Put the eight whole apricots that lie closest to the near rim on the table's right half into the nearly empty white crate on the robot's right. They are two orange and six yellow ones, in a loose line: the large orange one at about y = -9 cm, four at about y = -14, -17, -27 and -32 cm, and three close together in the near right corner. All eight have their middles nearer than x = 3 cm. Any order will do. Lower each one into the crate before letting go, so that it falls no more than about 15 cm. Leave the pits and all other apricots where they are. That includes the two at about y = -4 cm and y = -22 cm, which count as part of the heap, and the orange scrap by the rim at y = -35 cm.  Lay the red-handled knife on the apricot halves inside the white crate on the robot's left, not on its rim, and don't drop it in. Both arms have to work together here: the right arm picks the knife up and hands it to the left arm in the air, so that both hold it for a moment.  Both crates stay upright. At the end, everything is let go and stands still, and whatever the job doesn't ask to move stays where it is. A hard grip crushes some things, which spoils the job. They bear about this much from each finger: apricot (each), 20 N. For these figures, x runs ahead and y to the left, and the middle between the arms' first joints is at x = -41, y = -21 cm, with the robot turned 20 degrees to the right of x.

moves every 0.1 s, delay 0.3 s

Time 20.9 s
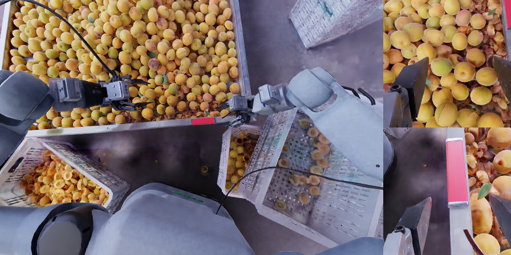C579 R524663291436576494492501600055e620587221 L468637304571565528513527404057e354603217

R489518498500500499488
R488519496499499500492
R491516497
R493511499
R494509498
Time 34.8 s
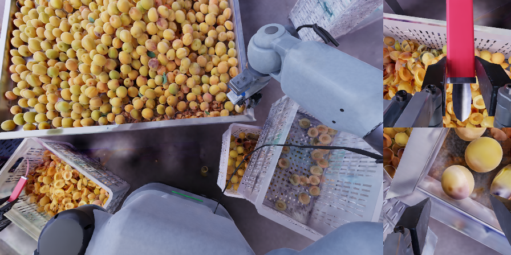C579 R549669307508599492442511581056e584553243 L345671218519584550593500464025e407593134

L485533496501497499490e487505506
L486533495500497499490
L487533495500496500490
L487534497500496500490
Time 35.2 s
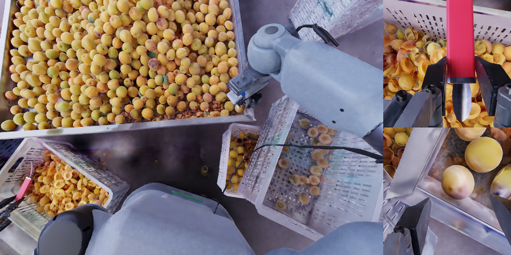C579 R549669307508599492442511581056e584553243 L338684217518584551594500467025e402599136

L490535498
L491535498e486510508
L492535498e486508508
L493535496
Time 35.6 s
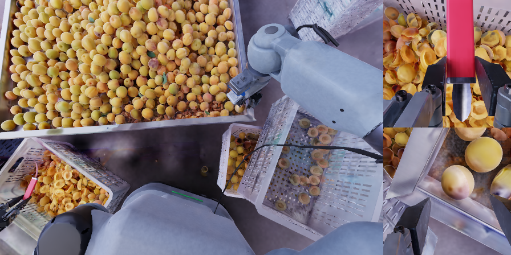C579 R549669307508599492442511581056e584553243 L334698215516584552596500472025e398604138

L495536498
L496536499
L498536500
L498536500
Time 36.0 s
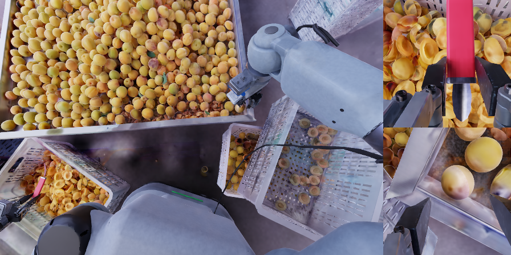C579 R549669307508599492442511580056e584553243 L331712214515584552596500472025e394610141

L499531500
L499526500
L498524500
L498524501
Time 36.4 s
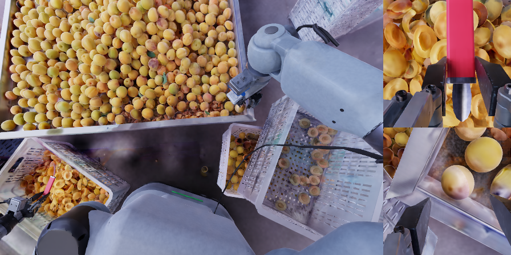C579 R549669307508599492442511580056e584553243 L331727214516584552596500472025e392618144

L498520501
L498516500e495506506
L498512500
L499509500
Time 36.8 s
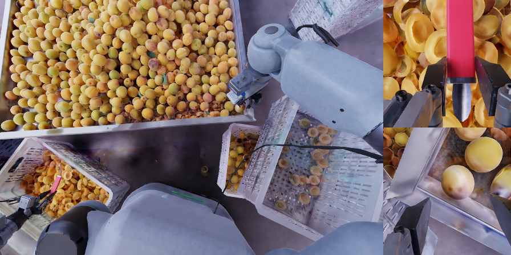C579 R549669307508599492442511580056e584553243 L331736214516584552596499472025e390624146

L499506501
L498504501
L498502501500500500526
L498500500500500500526
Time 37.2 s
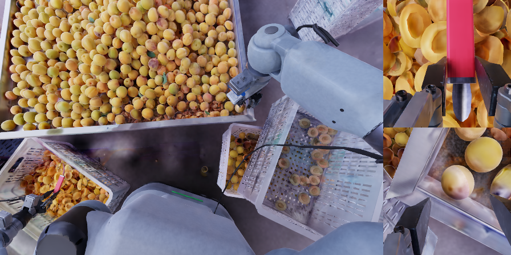C579 R549669307508599492442511580056e584553243 L331740214516584552596499472025e390626148

L498500500500500500520
L499500501500500500506
hold
hold
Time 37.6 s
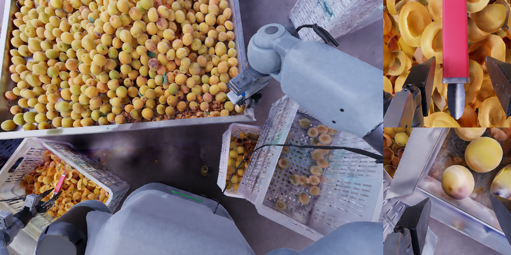C579 R549669307508599492442511580056e584553243 L331740214516584552596499472049e389626148

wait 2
L499489496
L498479492
L496462488
L496451488
L496445491
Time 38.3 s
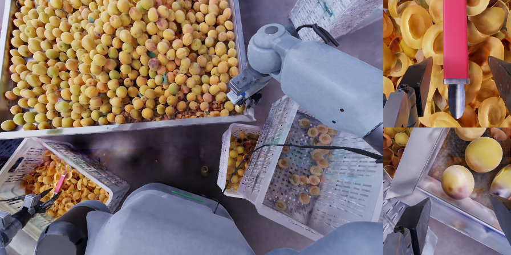C579 R549669307508599492442511580056e584553243 L330736213516584552596499472050e390623147

L498444494
L499443497
L499443498
L500444499
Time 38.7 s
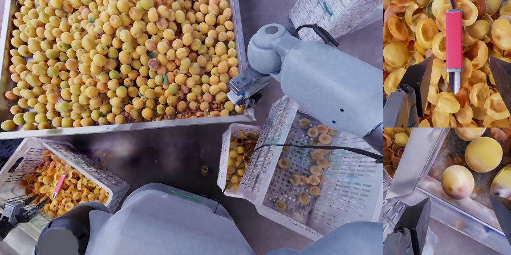C579 R549669307508599492442511580056e584553243 L329715210516584552596499472050e393611142

L499444499
L499466499
L499489499
hold
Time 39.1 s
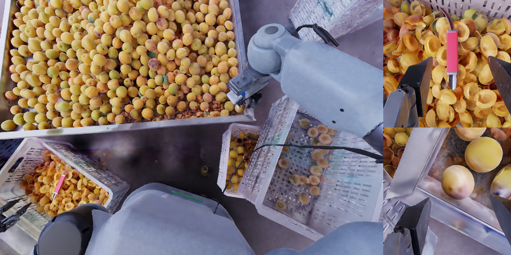C579 R549669307508599492442511580056e584553243 L329692209516584552596499472050e395599140

hold
hold
hold
hold
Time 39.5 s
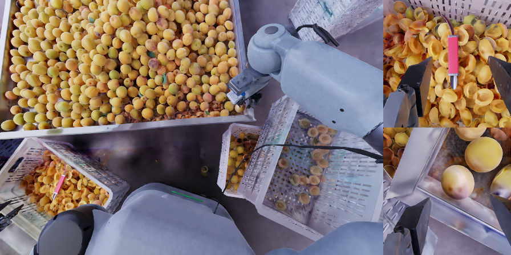C579 R549669307508599492442511580056e584554244 L329689209516584552596499472050e396596139

hold
R501513499
R502526499
R503530495
R503526496
R502519497e507515506
R501516497e508515505
R499508498499501501495
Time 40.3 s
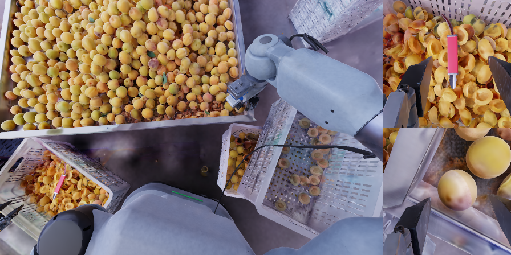C579 R550679307508599493442510580056e585558246 L329689209516584552596499472050e397596139

R500503499499501501495
R501500501500500500492
R501500500500500500492
R500500500500500500492
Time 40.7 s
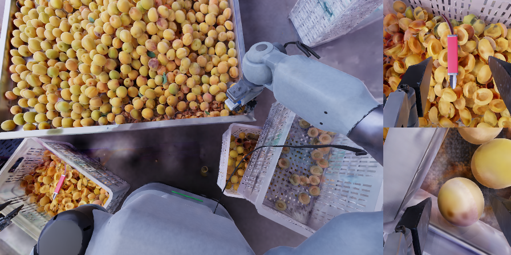C579 R550683306508599492442511581052e587561247 L329689209516584552596499472050e397596139

R500500500500500500492
R500500500500500500492
R500500500500500500492
R500500500500500500492
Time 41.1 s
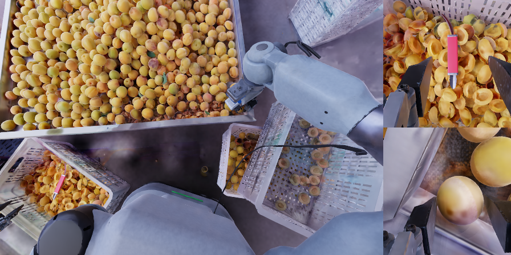C579 R550683306508599492442511580042e587561247 L329689209516584552596499472050e397596139

R500500500500500500495
R500500500500500500495
R498491500500500500506
R496482501
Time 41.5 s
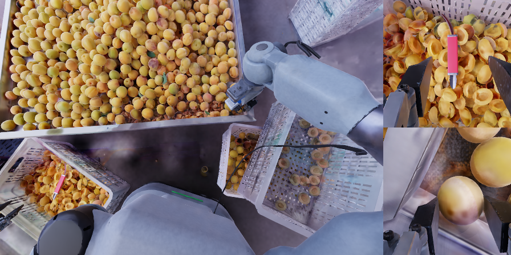C579 R550683306508599492442511580039e587561247 L329689209516584552596499472050e397596139

R497467502
R500457501
R506451501
R510451499
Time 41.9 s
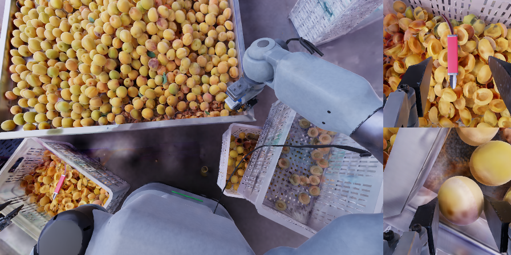C579 R549676305508599491442512580039e587558245 L329689209516584552596499472050e397596139

R507471501
R501490503
hold
hold
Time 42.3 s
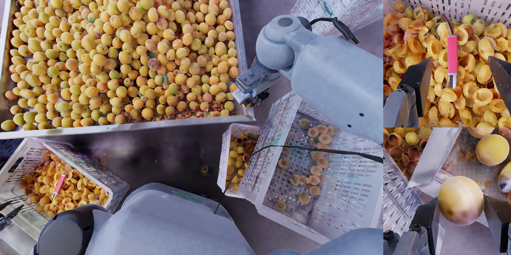C579 R552659305508599492442511581039e589552238 L329689209516584552596499472050e397596139

R520487494501502501500
R540474488503503501500
R550468487505504501500
R546469485504503502500e518483455
R547469485504503502500e513483455
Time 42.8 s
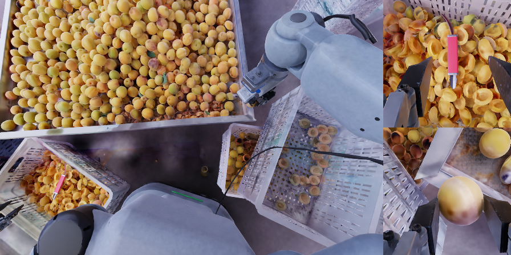C579 R560654303507600494444509582039e592549231 L329689209516584552596499472050e397596139

R550468487505504501500
R542477488503503501500
R534484490503502501500
R533491491503502501500e502492476
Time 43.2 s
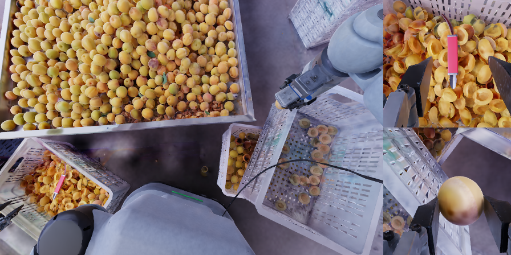C579 R580641297504600500447502585039e601545214 L329689209516584552596499472050e397596139

R534494490502503501500e499490477
R535503489502503500500
R533509491503502500500
R527519490502502501500e508505486
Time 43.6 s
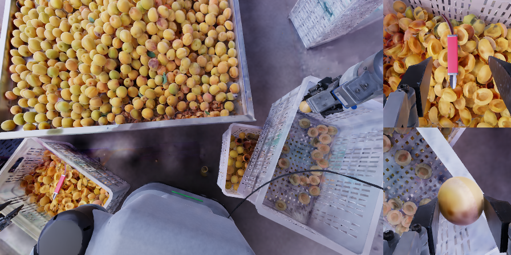C579 R593637292502600503449499586039e605545203 L329689209516584552596499472050e397596139

R522525492502502502500e506504489
R519530492502502501500
R515532494502502501500
R509534494502502501500
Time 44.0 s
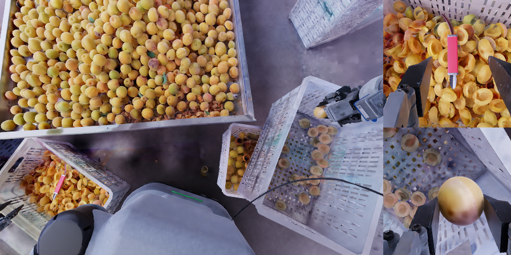C579 R606643289502600507452495588039e609547196 L329689209516584552596499472050e397596139

R508536495502503501500
R506537495501502502500
R506536495501502502500
R506536495502502501500
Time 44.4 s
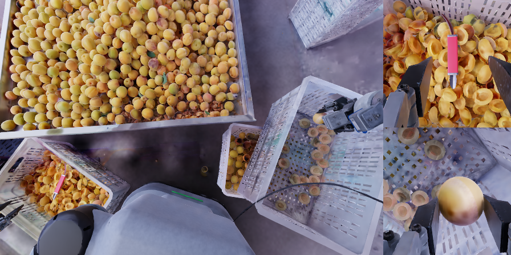C579 R611657287501599511455491589039e613552194 L329689209516584552596499472050e397596139

R505534496502502501500e513520497
R502522496e509515498
R501517498
R503517501502501501500
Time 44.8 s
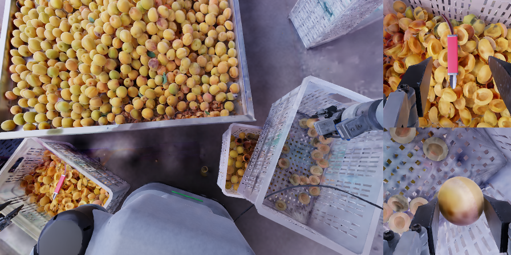C579 R615671286501599514458488590039e617558194 L329689209516584552596499472050e397596139

R504519498
R503516497
R502512499
R502510499501501500500
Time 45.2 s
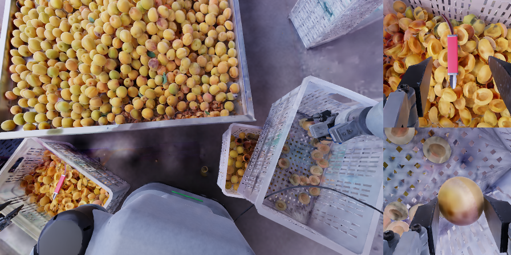C579 R616678286499599515459486590039e619562194 L329689209516584552596499472050e397596139

R503508499
R501507498
R500506499
R500504499
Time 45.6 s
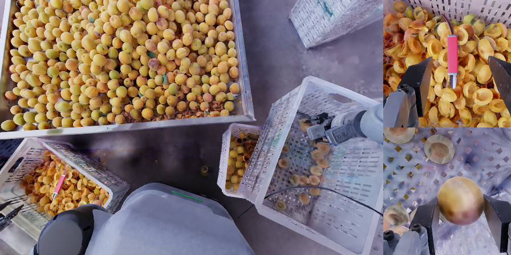C579 R617682285500599516460485590039e620564194 L329689209516584552596499472050e397596139

R501504500501501501518
R500505500501500501518
R501505499500500500513
R500503499
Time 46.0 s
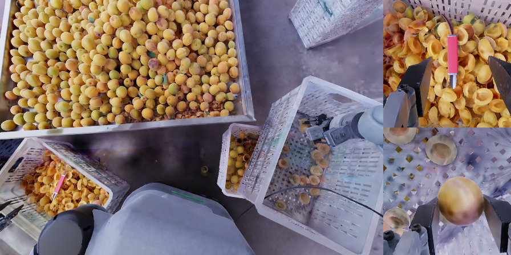C579 R616684285499599517460484590043e621565194 L329689209516584552596499472050e397596139

hold
hold
hold
hold
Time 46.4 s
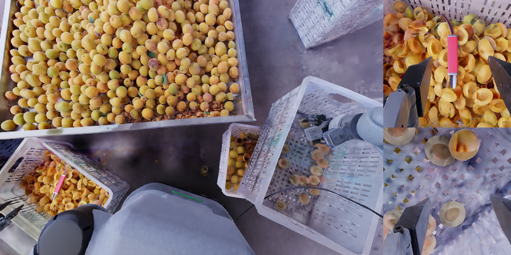C579 R617685285499599517460484590056e621566194 L329689209516584552596499472050e397596139

hold
R494476502499495499500
R488452503499489498500
R485439509501487498500
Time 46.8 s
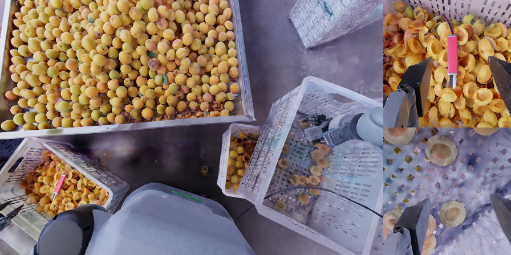C579 R617685285499599517460484590056e620564193 L329689209516584552596499472050e397596139

R485440507500487499500
R484441507500487498500
R484441510500488497500e493488497
R473447511500488498500e492488504
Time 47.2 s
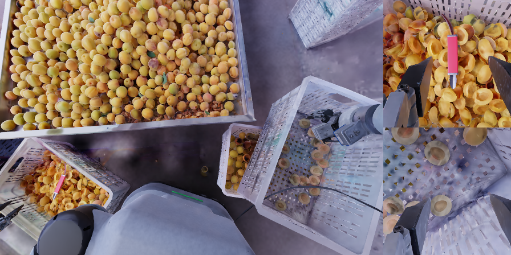C579 R611665285497599514445487582056e618558191 L329689209516584552596499472050e397596139

R464452514501487499500
R465468512500489498500
R469481512500491498500
R468493509499492499500
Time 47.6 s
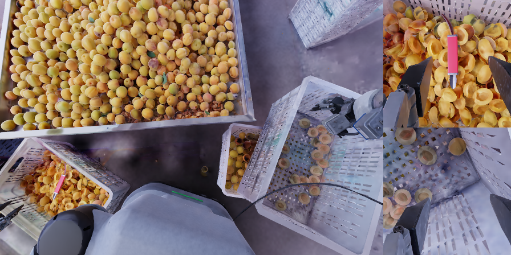C579 R599644289497599512430489571056e613552192 L329689209516584552596499472050e397596139

R466498509499492499500
R465504509499492499500e494499520
R465508508499492499500e495502521
R466511508499492499500
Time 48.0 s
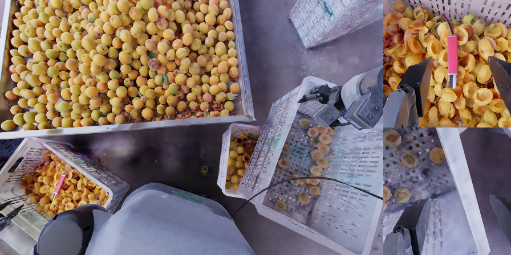C579 R586639293498599511422491562056e608547199 L329689209516584552596499472050e397596139

R467512508500492499500
R468514507499492499500
R467514507499492499500
R467514508499492499500e495509525
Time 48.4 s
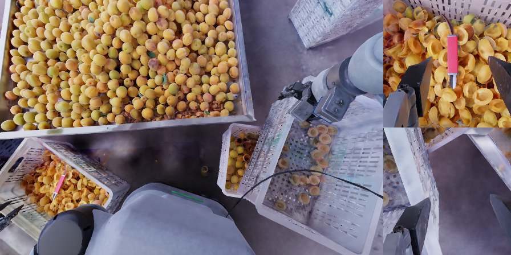C579 R573643298498599511416493553056e604546208 L329689209516584552596499472050e397596139

R468514507499492499500e496512526
R467515508499492500500
R467514509499492500500
R470516509499492499500
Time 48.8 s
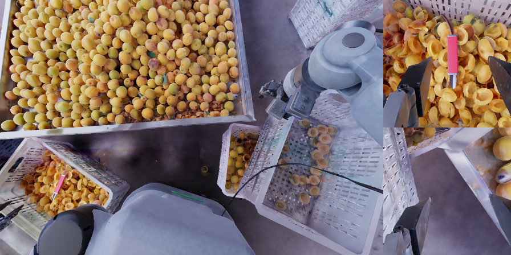C579 R560649300499600509410495543056e600547218 L329689209516584552596499472050e397596139

R471518508500492499500
R475520507500493499500e494516524
R480519505499494499500e498518521
R484516504499495500500
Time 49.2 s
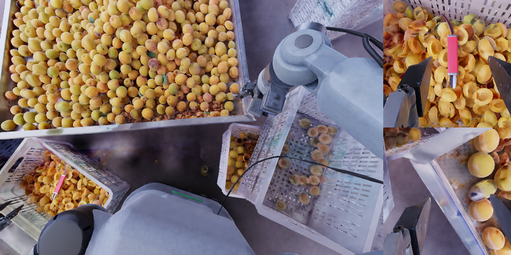C579 R547656304499600508405497532056e596550229 L329689209516584552596499472050e397596139

R489514504500496500500
R493512502500497500500
R495511501499498500500
R497506501
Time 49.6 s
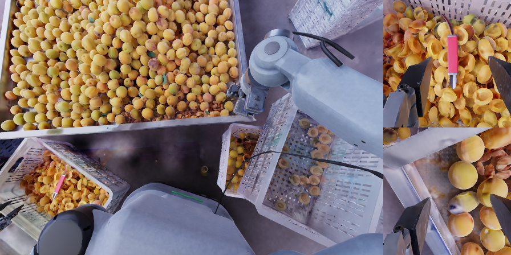C579 R541663306500600507403498525056e594555236 L329689209516584552596499472050e397596139

R499504502500498500500e504509503
R500505502e505510503
R499506501
R499504501500499500500
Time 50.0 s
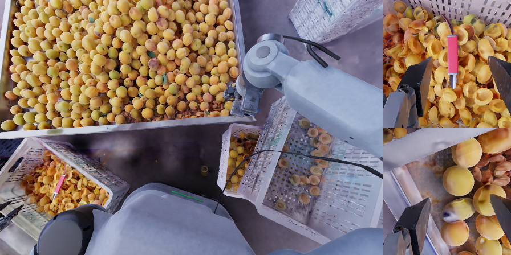C579 R540667306500600506402499522056e594557238 L329689209516584552596499472050e397596139

R499504501
R498505501
R499504501500499500500
hold
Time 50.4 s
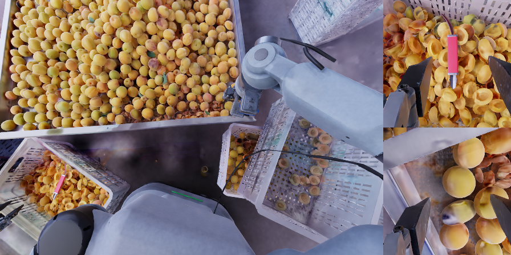C579 R540669306500600506402499521056e595559239 L329689209516584552596499472050e397596139

Re503505501
Re503505501
hold
hold
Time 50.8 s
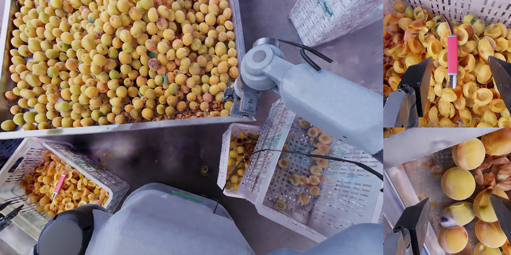C579 R539670306500600506402499520056e595560240 L329689209516584552596499472050e397596139

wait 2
R500513502
R500526503500499500500
R499529500
R499525499
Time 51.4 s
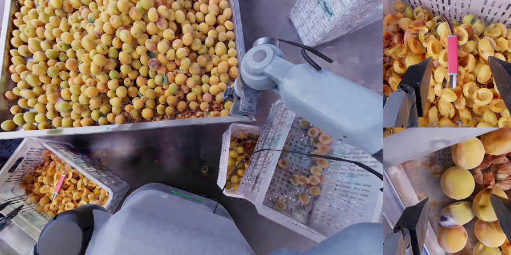C579 R539671307500600507402498520056e595562241 L329689209516584552596499472050e397596139

R499519500
R499516499
R499509500500500500495
R500504499500500500495
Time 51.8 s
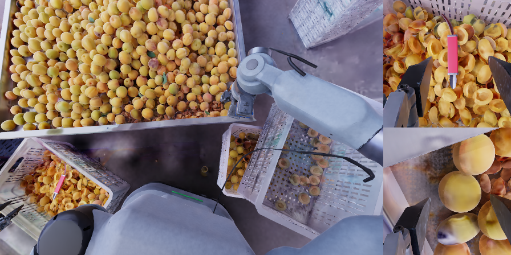C579 R539682308500600506402498519056e595567244 L329689209516584552596499472050e397596139

R500501500500500500492
R499501499500500500492
R499501499500500500492
R499501499499500500492
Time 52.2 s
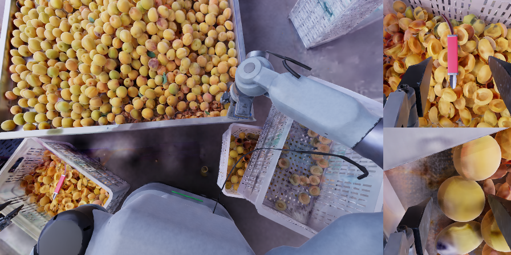C579 R539684308500600507402498520051e595568245 L329689209516584552596499472050e397596139

R500501499499500500492
R500500500500500500492
R500500500500500500492
R500500500500500500492
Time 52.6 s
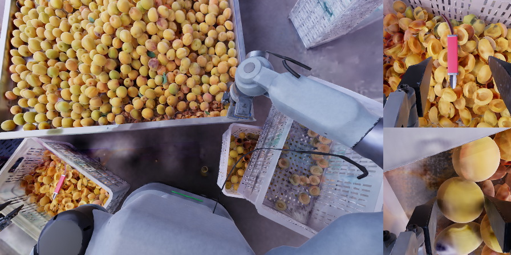C579 R539684308500600506402498520041e595568245 L329689209516584552596499472050e397596139

R500500500500500500495
R500500500500500500506
R500491500
R500482500
